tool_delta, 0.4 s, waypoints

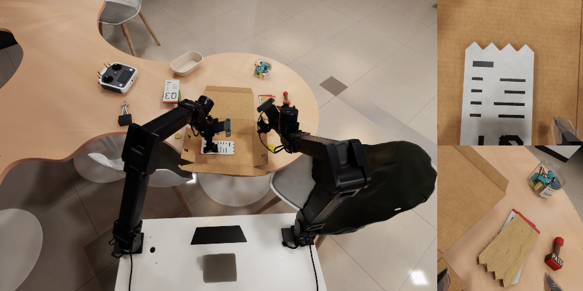R 221 749 628, -17 43 89, 81 -45 37, 69. L -1 825 529, 46 89 -1, -2 0 -100, 87. Camera 875, 0 85 53, 100 -1 0

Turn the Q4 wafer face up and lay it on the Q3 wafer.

R486508535499473528517 L501500500500501500501
